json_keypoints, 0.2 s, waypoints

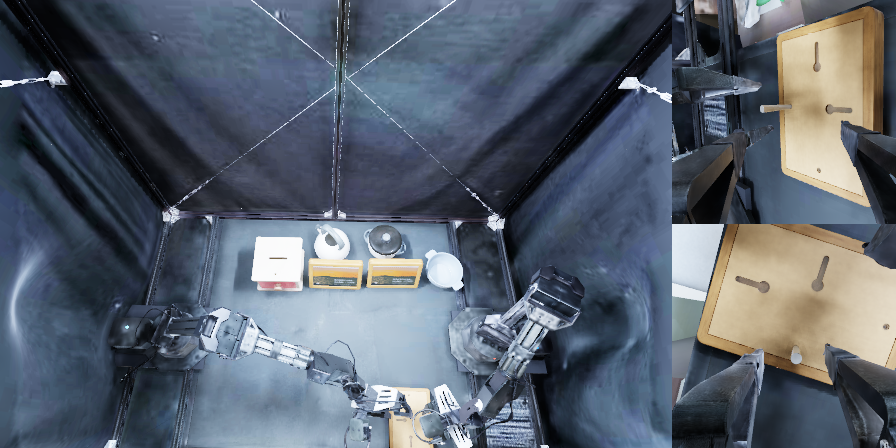R -229 -268 68, -14 41 -90, 95 31 -1, 39. L -211 -179 100, -43 -68 -59, 1 65 -76, 64. Camera -215 15 1235, 45 -2 -89, 1 -100 2
{"right": {"points": [-211.3, -317.5, 175.8, -256.8, -277.2, 68.1, -200.2, -258.7, 67.6]}, "left": {"points": [-159.6, -97.3, 171.5, -210.9, -151.7, 68.8, -211.4, -206.4, 132.1]}}

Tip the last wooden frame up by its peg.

{"right": {"points": [-208.8, -318.5, 161.4, -253.5, -279.2, 53.0, -196.6, -260.2, 53.1]}, "left": {"points": [-159.5, -97.3, 171.4, -210.8, -151.5, 68.4, -211.3, -206.6, 132.3]}}
